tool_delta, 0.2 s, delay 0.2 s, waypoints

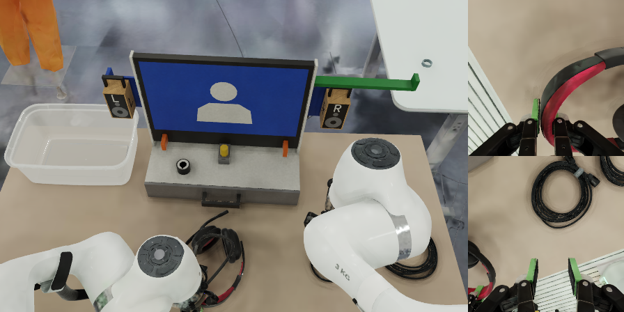R 204 838 352, -1 100 0, 89 1 -45, 39. L -78 964 277, 10 99 7, 25 -10 96, 12. Camera 1009, 0 82 58, 100 0 0

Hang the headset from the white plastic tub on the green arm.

R500500500500500500499 L500499523499500500488
